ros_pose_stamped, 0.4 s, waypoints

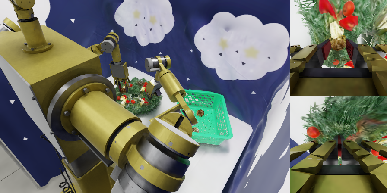R 515 66 64, 14 39 -91, -99 11 -10, 0. L 446 230 70, 8 -5 -100, 41 -91 7, 36. Camera -141 -504 813, 56 52 -65, 68 -73 0
right_pose: {position: {x: 0.5153, y: 0.0660, z: 0.0637}, orientation: {x: -0.660, y: 0.721, z: 0.098, w: 0.186}}
right_gripper: {position: 0.0000}
left_pose: {position: {x: 0.4460, y: 0.2298, z: 0.0699}, orientation: {x: 0.976, y: 0.212, z: 0.033, w: 0.031}}
left_gripper: {position: 0.0361}

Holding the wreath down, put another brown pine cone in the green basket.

right_pose: {position: {x: 0.5138, y: 0.0637, z: 0.0607}, orientation: {x: -0.661, y: 0.721, z: 0.100, w: 0.181}}
right_gripper: {position: 0.0002}
left_pose: {position: {x: 0.4393, y: 0.2277, z: 0.0788}, orientation: {x: 0.976, y: 0.212, z: 0.033, w: 0.031}}
left_gripper: {position: 0.0282}
